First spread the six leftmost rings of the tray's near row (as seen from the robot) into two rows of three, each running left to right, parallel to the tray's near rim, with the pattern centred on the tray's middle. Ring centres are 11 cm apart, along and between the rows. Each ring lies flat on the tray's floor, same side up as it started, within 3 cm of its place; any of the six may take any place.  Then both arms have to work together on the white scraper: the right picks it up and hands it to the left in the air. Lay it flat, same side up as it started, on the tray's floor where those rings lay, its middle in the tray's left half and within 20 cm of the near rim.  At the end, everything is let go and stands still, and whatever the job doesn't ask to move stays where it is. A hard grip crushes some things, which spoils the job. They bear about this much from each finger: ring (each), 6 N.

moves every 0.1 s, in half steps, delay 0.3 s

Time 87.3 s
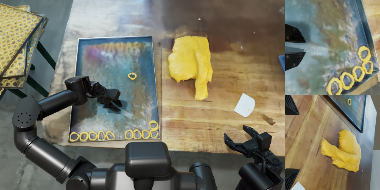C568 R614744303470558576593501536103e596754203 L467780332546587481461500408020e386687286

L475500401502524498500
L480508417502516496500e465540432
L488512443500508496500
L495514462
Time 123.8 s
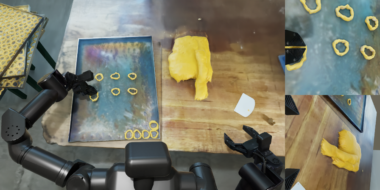C568 R614744303470558576593501536103e596754203 L432779368542590510524500403003e382694282

L503534514
L501520508498500500517
L500508502498500500517
L500500500500500500513
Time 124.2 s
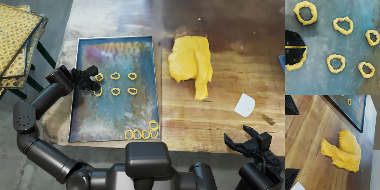C568 R614744303470558576593501536103e596754203 L434786374541590512527500404003e387695289

L500500500500500500505
L498498500
hold
hold
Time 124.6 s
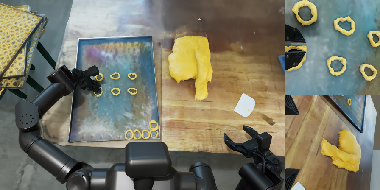C568 R614744303470558576593501536103e596754203 L434787375541591511527500404019e388696290

R509506507500504500500 L500486500
R515514513498510500500 L500470498
R534532530498520500500 L523454486502502494540
R549544545496528500500 L544444475503506490540
R556558554496534504500e502516534 L564452464503508488540
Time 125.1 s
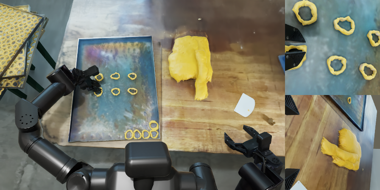C568 R616745304473558577595501532103e596754205 L434785374541591511527499404020e387695289

R562562562496538502500 L575460457505508486540
R565566564494540502500 L581466450505510484540
R563564568496540502500 L579468450503510484532
R561562570496538502500 L577468451503510486518
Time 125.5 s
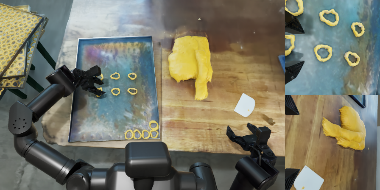C568 R630756314495561579600501506103e595757211 L446776367549587511523499403071e384693286

R559564570496538504500 L579468450503510486507
R561562570498540504500 L579468450503508484500
R561564572498540504500 L579470450503508484500
R553558567498536504500 L579470448503510484500
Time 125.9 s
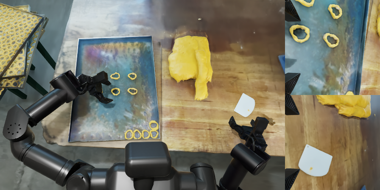C568 R645770326519564574597500475103e593763227 L463770357559580508516499401103e382693282

R544550563498530504500 L579472448503512486500
R529534546498520504500 L577472451503510486500
R516520531500512502500 L577472451503510486500
R509506515500506500500 L557482462501508490500
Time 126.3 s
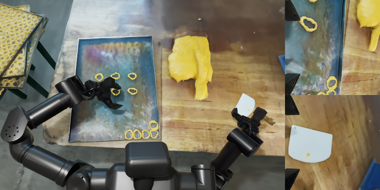C568 R659782337539566564586500449103e587766244 L479763347568573506509499400103e381693281

R499504508 L538488473501506492500
L519494487
L506500494
hold
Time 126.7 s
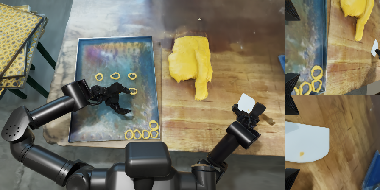C568 R661785341541567562583501444103e584766252 L491759340574567503504500400103e382693282

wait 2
R506512506
R513522513
R513530515
R513534515
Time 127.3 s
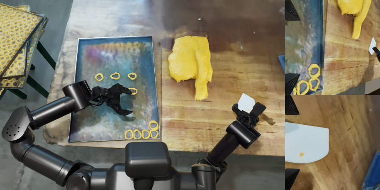C568 R661785342541567562583500444103e584766253 L492759339575566503504500400103e382694282

R507530512
R502522506
R500510504
R500504500
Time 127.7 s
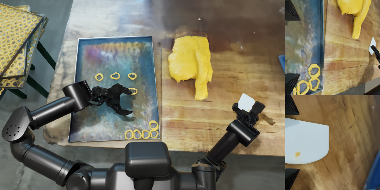C568 R664791345541567562583500444103e583766254 L492759339575566503504500400103e382694282

hold
hold
hold
hold
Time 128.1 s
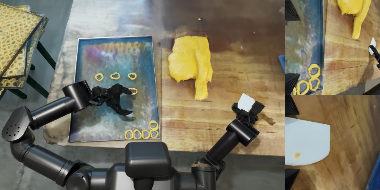C568 R664792345541567562583500444103e583766254 L492759339575566503504500400103e382694282

hold
R498504500
R498506500
R500506500
R500506498
R500506498
R500506498
R498506498
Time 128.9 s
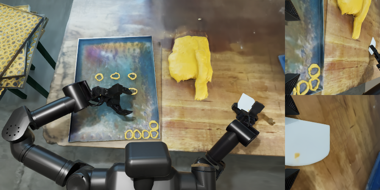C568 R664792346541566562583501444104e582766254 L492759339575566503504500400103e382694282

R498506498
R500504498
R498504498
R496502494500502500490
R495498492500502500489
R495500492500500502480
R498504494498500502483
R498506496498500500488
R498508496498500500489
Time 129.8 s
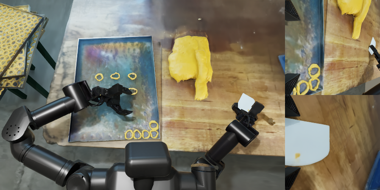C568 R664791345542566563583501444095e582766254 L492759339575566503504500400103e382694282

R498508496498500502489
R498508496
R498508496
R498508496
R498508496
R498508496
R494492494
R489476491
R469442490500492498490
R453410493502484496490
R426408499502472496490
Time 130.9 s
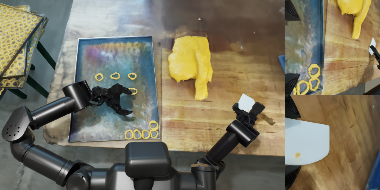C568 R662791344541568561582502443094e583766253 L492759339575566503504500400103e382694282

R400420505502462496490
R373432513502456498490
R357426514502450500490
R354432512502446498490
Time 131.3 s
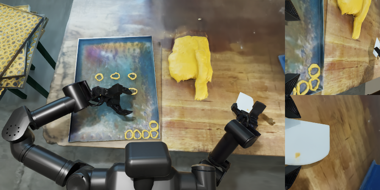C568 R651776341532567567590501456094e586765252 L492759339575566503504500400103e382694282

R362444508500446498490
R378460502500450496490
R384468500502452496490
R382476498502450498490
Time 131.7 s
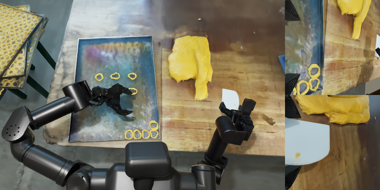C568 R623764343506567574599503490094e587765250 L492759339575566503504500400103e382694282

R383482496500450496490
R385488494500450496490
R383492494502448496490
R385494496502448498490
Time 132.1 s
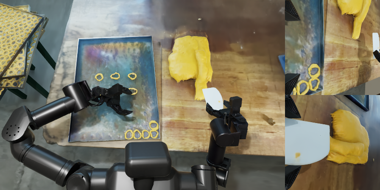C568 R599760343480566572597502525094e591764247 L492759339575566503504500400103e382694282

R381496496502448500490e516492505
R383494496502450498490e521488513
R387492494502450496490
R383494496502448498490
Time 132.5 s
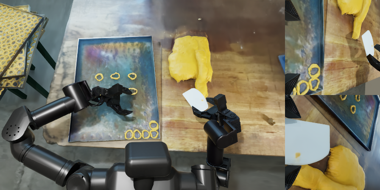C568 R574760342454566559581503559094e592764246 L492759339575566503504500400103e382694282

R386496498502448498490
R383494496502448500490e519476549
R383494496502448500490e524470556
R394496497504450496490
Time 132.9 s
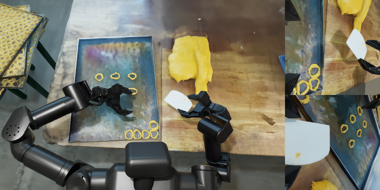C568 R551760341437567539554501584094e594761252 L492759339575566503504500400103e382694282

R388496498502448498490
R392494498502452500490e493468575
R404494499502456500490e497462572
R442496502504470496490
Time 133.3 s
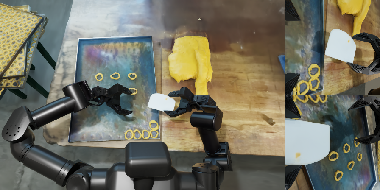C568 R527760339427567513520502598094e594757263 L492759339575566503504500400103e382694282

R462496503502482498490
R480494499502492500490
R492496501e511488509
R498496500e514488505
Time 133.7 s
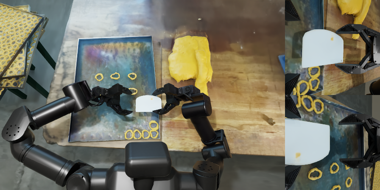C568 R513760339425566497497501600094e593753273 L492759339575566503504500400103e382694282

R504498500
R500496500
hold
hold
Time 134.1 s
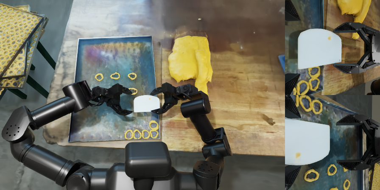C568 R512760339425566497497501600094e593751275 L492759339575566503504500400103e382694282

hold
hold
hold
L516502499500498502500
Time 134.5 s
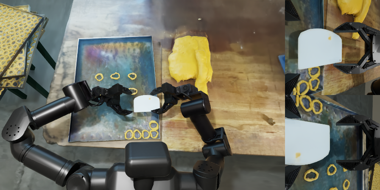C568 R512759339425566497496501600094e593751275 L492759339575566503504500400103e382693283

L532506498
L546506493500500500500
L548508495
L544508495
L538506497
L520504501500500502479
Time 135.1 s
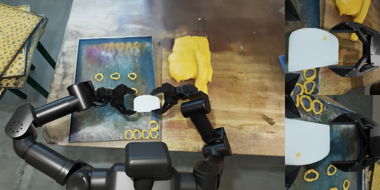C568 R512759339425566497496501600094e593751275 L499760339575566505506501400103e385693286

L506502500500500502479
L500500500500500500483
L502500500500500500488
L502500500500500500488
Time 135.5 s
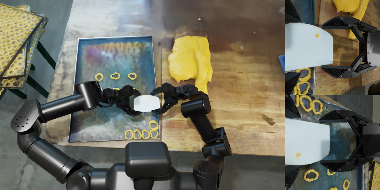C568 R512759339425567497496501600094e593751275 L503761339574567505506501400095e388693290

L502500500500500500488
R500500500500500500514
R500500500500500500510
R500500500500500500508e520484505
R500500500500500500505e524478506
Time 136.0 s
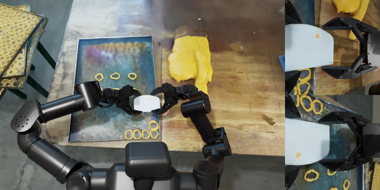C568 R512759339425567497496501600094e594751275 L504761339574567505506501400095e388693290

R516492501
R518480499
R540456501500502500500 L486502495
R560442500500506500500e556450500 L471506490
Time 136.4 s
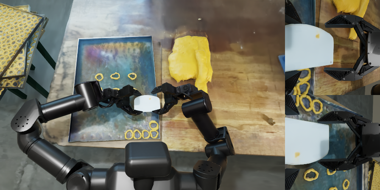C568 R512759339426567496496501600103e597748276 L504761339574567505506501400095e387693290

R576446497502516498500e571450479 L434516480
R588460492502524494500 L406522472
R585472480502526496500 L388526470
R585480476502528496500 L384524468
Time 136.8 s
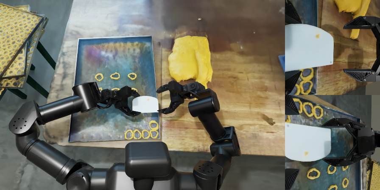C568 R523749338426567500501501600103e604744273 L498762336574567504505501400095e384694284

R583482476500528496500e554474438 L379526466
R579482476500526496500e550470440 L379526466500498498490
R561490484500520494500 L379528464
R537496487498512496500 L377530466
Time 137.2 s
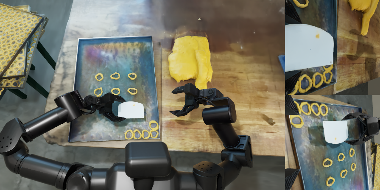C568 R540743334429569514520500598103e614740264 L475767329574567504504502400095e374699265

R516500493 L379532466
R504502496 L379534466
R498502496 L400538473
R498502496 L422540479
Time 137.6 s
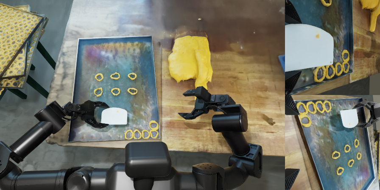C568 R549741332432570522530500595103e618737258 L452773322574567504503502400095e370703246

Re514484493 L445538482
Re514482493 L455538485
R504500502 L463538487
L467540486
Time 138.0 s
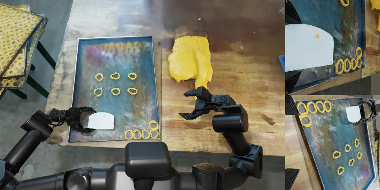C568 R548742332432570521529500596103e619736257 L436780317575566505505502400095e370705237

L473536490
L475532492
L486520495
L494510496
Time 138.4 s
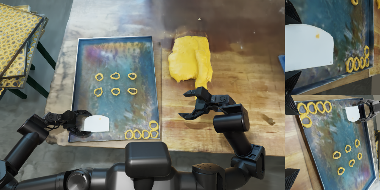C568 R549742332432571521530500596103e620735257 L429787315575566505505502400095e370705237

hold
hold
hold
L500500498500502500514
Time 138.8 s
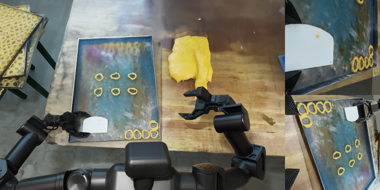C568 R549742332432571521530500596103e620735257 L428789315575566505505501400095e370706238

L500500500500502500509
L500500500500500502507
hold
L500486500
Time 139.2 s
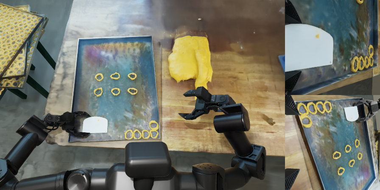C568 R549742332432571521530500596103e620735257 L427789315575567504505501400099e370706238

L500476500
L498448502
L494424506
L485408515
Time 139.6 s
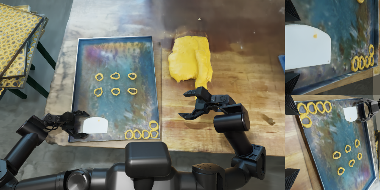C568 R549742332432571521530500596103e620735257 L427787314574567504505501400103e370705236

L477404518
L471412522
L471418522
L479442515
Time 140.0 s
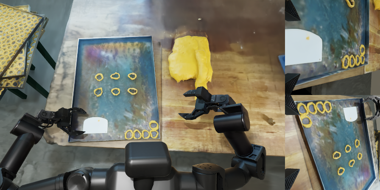C568 R549742332432571521530500596103e620735257 L425771315574567503504500400103e371705231

L485462513
L490484505
L496494502
hold
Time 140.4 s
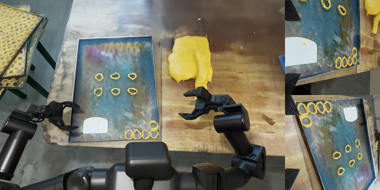C568 R549742332432571521530500596103e620735257 L421759318574567504504501400103e371705230

hold
hold
hold
hold
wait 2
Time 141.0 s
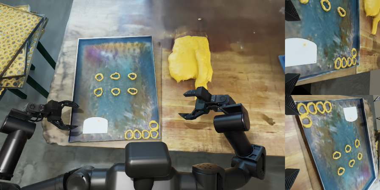C568 R549742332432571521530500596103e620735257 L420758319574567505505501400103e371705230

hold
hold
hold
hold
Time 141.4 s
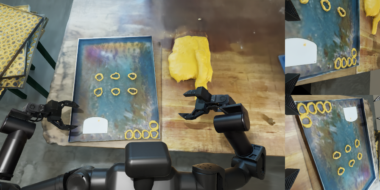C568 R549742332432571521530500596103e620735257 L420758319574567505505501400103e371705230

hold
hold
hold
hold
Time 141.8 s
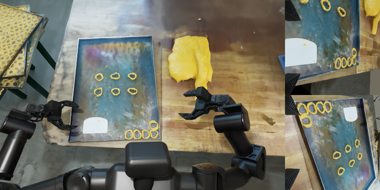C568 R549742332432571521530500596103e620735257 L420758319574567505505501400103e371705230

done
